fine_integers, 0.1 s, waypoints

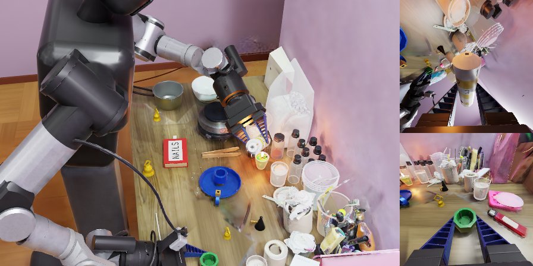R 229 -296 24, 95 9 -31, 9 -100 0, 46. L 406 -55 192, 29 -87 -39, 81 2 58, 40. Camera 104 -983 1110, 11 73 -67, 99 -14 0
22916,-29639,2356,-24968,-1103,-18135,4562,40573,-5516,19189,16297,11324,-3693,3982

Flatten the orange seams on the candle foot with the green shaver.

22897,-29846,2352,-25016,-1078,-18134,0,40539,-5572,19278,16280,11314,-3715,0
